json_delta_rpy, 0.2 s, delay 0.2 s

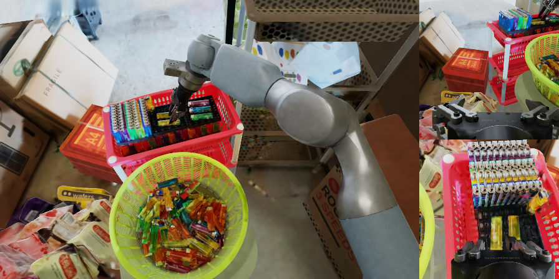R 709 27 679, 13 40 -91, 98 -17 7, 32. L 298 456 720, 76 -29 -59, -37 -93 -2, 104. Camera 132 71 1378, 53 -17 -83, -31 -95 0

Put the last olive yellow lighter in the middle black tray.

{"right": {"position": {"x": -9.3, "y": -10.4, "z": 17.2}, "rotation": {"roll": 0.3, "pitch": 0.2, "yaw": -0.1}, "grip": 0.36}}
